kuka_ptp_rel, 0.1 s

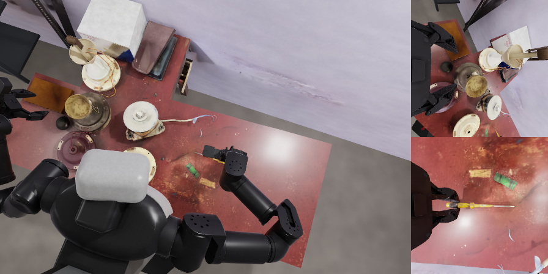R joints -33 -65 69 -128 19 57 64, 307 -282 33, 1 0 -100, 100 5 1, 19. L joints 28 35 58 -121 -16 48 -95, 269 546 229, 48 -28 -83, -50 -87 1, 92. Camera 135 -220 1307, 20 7 -98, 33 -95 0

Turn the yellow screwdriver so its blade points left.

R: PTP_REL {A1 0.22, A2 0.69, A3 0.01, A4 1.20, A5 0.13, A6 -0.69, A7 0.04}
R: GRIP(0.0)
